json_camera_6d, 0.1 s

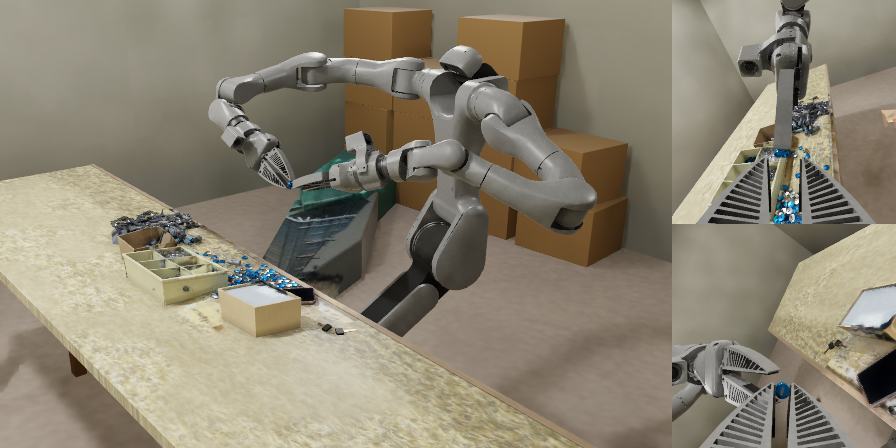R -121 -106 1818, 55 60 -58, -54 79 30, 14. L -83 -96 1791, -81 14 57, 59 11 80, 31. Camera 797, 0 -94 -34
{"right": {"position": [-0.121, -0.106, 1.818], "rotation": [-0.632, -0.148, -0.761, -0.543, 0.786, 0.298], "gripper": 0.014}, "left": {"position": [-0.083, -0.096, 1.791], "rotation": [-0.043, -0.984, 0.172, 0.586, 0.114, 0.802], "gripper": 0.031}}

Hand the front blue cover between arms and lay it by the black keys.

{"right": {"position": [-0.120, -0.105, 1.819], "rotation": [-0.631, -0.146, -0.762, -0.542, 0.786, 0.297], "gripper": 0.012}, "left": {"position": [-0.083, -0.097, 1.793], "rotation": [-0.040, -0.985, 0.167, 0.590, 0.111, 0.800], "gripper": 0.030}}
